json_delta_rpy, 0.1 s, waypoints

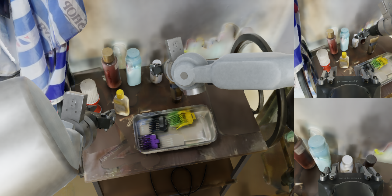R 677 69 105, 68 16 -72, 22 -98 0, 45. L 445 250 229, 68 -24 -69, -34 -94 0, 48. Camera -10 184 957, 55 -6 -84, -11 -99 0

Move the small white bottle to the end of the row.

{"right": {"position": {"x": 14.3, "y": 2.5, "z": -16.5}, "rotation": {"roll": -0.2, "pitch": 0.2, "yaw": -0.1}, "grip": 0.42}, "left": {"position": {"x": -0.1, "y": -0.6, "z": 0.2}, "rotation": {"roll": -0.3, "pitch": -0.1, "yaw": 0.1}}}
